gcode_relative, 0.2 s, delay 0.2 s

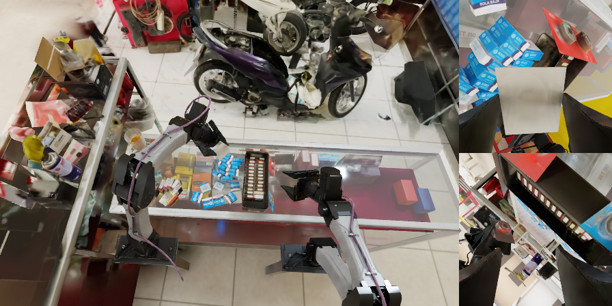R 251 -198 153, 65 40 -64, -70 -2 -72, 55. L 382 60 138, 28 -45 -85, 49 -69 53, 62. Camera -104 10 1003, 47 1 -88, 5 -100 1

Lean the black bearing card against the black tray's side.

T1 G91 G1 X16.8 Y-1.7 Z23.1 A1.4 B-7.6 C-0.8 S55.9
T2 G91 G1 X-1.3 Y-22.7 Z14.6 A-6.3 B4.4 C-1.2 S20.1
